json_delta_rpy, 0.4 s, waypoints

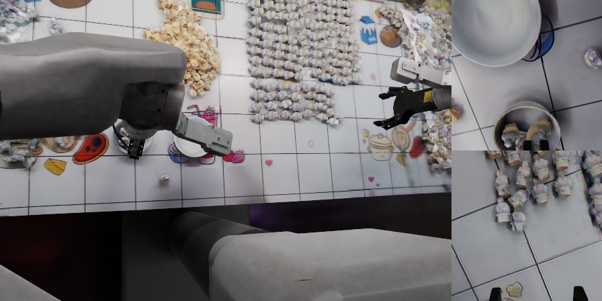R 331 -402 103, 6 16 -99, 94 -34 0, 68. L 261 193 76, 0 0 -100, -97 22 0, 7. Camera 146 212 699, 13 -30 -94, -5 -95 30

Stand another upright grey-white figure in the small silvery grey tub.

{"right": {"position": {"x": 0.0, "y": 0.0, "z": 0.1}, "rotation": {"roll": -0.3, "pitch": 0.1, "yaw": 0.4}, "grip": 1.00}, "left": {"position": {"x": 0.6, "y": -0.1, "z": -6.7}, "rotation": {"roll": -0.2, "pitch": 0.1, "yaw": 0.4}, "grip": 0.04}}
